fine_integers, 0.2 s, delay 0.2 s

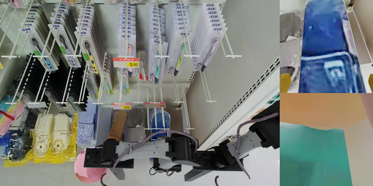R 272 -511 813, 85 -3 -53, -1 -100 3, 94. L 120 -11 272, 74 -9 -67, -15 -99 -4, 94. Camera -175 89 1372, 50 2 -87, 3 -100 -1
27163,-51064,81347,27212,70,15000,9400,12031,-1086,27185,28392,-2437,12620,9400

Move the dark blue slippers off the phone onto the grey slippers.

27165,-51062,81355,27210,71,15003,9400,12987,-1175,25576,28162,-1845,13163,9400
